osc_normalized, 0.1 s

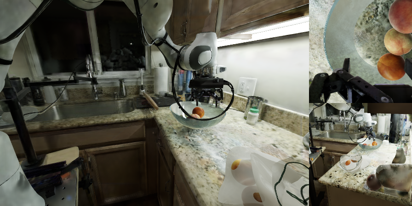R 756 55 127, 25 5 -97, -50 86 -9, 88. Camera 208 -344 350, 47 82 -31, 87 -50 -1

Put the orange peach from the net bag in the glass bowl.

[-0.083, -0.136, 0.011, -0.004, 0.020, -0.028, -1.00]
